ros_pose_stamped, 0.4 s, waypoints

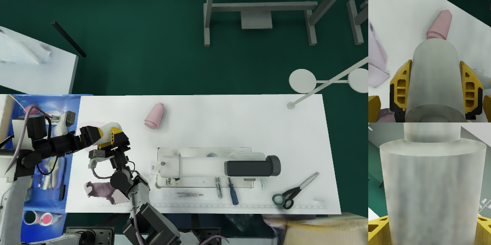R 420 101 209, 91 35 21, 15 -77 62, 65. L 397 137 256, 34 -50 -79, 17 -79 58, 94. Camera 296 -202 928, 22 3 -98, 0 -100 -3
right_pose: {position: {x: 0.4199, y: 0.1006, z: 0.2092}, orientation: {x: 0.544, y: 0.314, z: 0.768, w: 0.124}}
right_gripper: {position: 0.0654}
left_pose: {position: {x: 0.3968, y: 0.1374, z: 0.2557}, orientation: {x: 0.937, y: 0.137, z: 0.140, w: 0.290}}
left_gripper: {position: 0.0939}

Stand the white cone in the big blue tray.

right_pose: {position: {x: 0.4191, y: 0.1009, z: 0.2136}, orientation: {x: 0.543, y: 0.313, z: 0.770, w: 0.123}}
right_gripper: {position: 0.0241}
left_pose: {position: {x: 0.3957, y: 0.1278, z: 0.2577}, orientation: {x: 0.935, y: 0.130, z: 0.148, w: 0.296}}
